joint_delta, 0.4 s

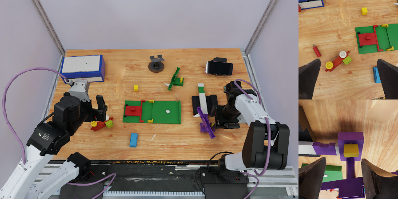R joints -5 79 49 -57 -2 87, 228 -281 71, 6 3 -100, -100 3 -6, 57. L joints -31 34 51 -45 -17 -14, 206 233 257, 87 -18 -46, -16 -98 7, 90. Camera -196 -4 958, 52 2 -85, 1 -100 -2

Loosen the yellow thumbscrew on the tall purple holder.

R515502518452512503501
